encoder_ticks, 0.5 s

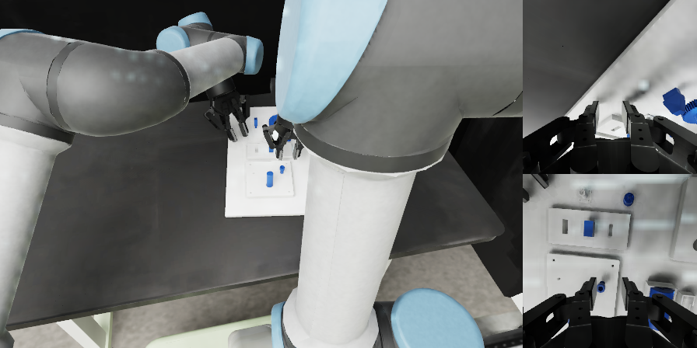R joints -192 -81 124 -137 -86 -6, 486 -195 70, 6 6 -100, -10 -99 -7, 30. L joints -210 -36 58 -89 -118 -49, 627 -98 28, -53 -24 -81, 41 -91 0, 27. Camera -111 2 703, 65 -14 -75, -22 -98 0
-131,1131,3462,494,1071,1985,30,-342,1641,2705,1034,700,1494,27

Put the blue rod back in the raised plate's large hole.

-87,1148,3446,529,1026,2081,30,-341,1643,2706,1032,701,1495,27
